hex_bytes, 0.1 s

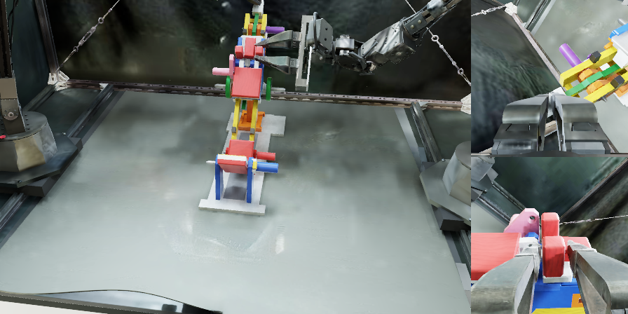R 51 347 903, -99 -1 15, 11 -73 68, 19. L 49 279 1042, 66 74 15, -59 63 -52, 0. Camera 587, 0 56 83, 100 0 0

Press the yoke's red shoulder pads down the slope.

7FE7EC804800800800B91800800800800800800FFF
